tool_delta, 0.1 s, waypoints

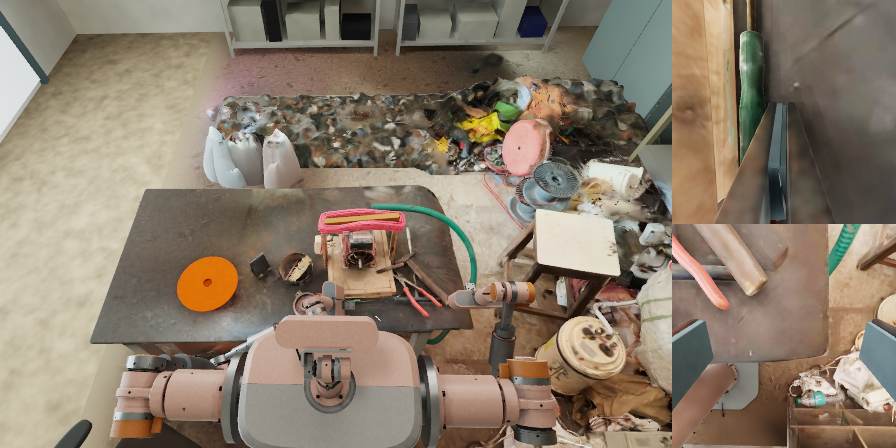R 382 1231 523, 0 96 30, 100 1 -1, 78. L -4 1322 558, 33 89 32, 0 34 -94, 0. Camera 1345, -2 82 57, 100 3 0

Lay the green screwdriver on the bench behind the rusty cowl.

R500500500500500500500 L503508492500501498513
